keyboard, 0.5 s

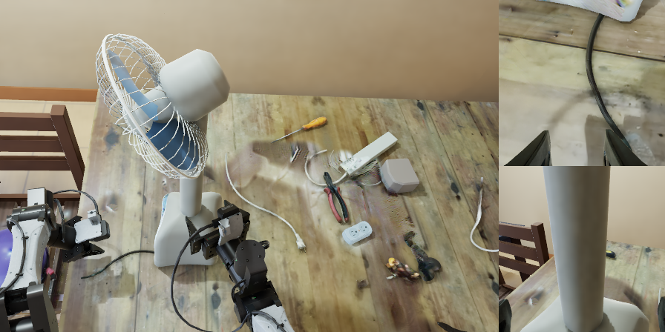R 21 866 464, -51 8 86, 86 3 51, 97. L -256 1078 466, 59 78 20, 29 3 -96, 35. Camera 1152, 11 81 57, 99 -13 0

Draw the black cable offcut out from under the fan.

R> d1 f1 w1 L> a3 s1 x1
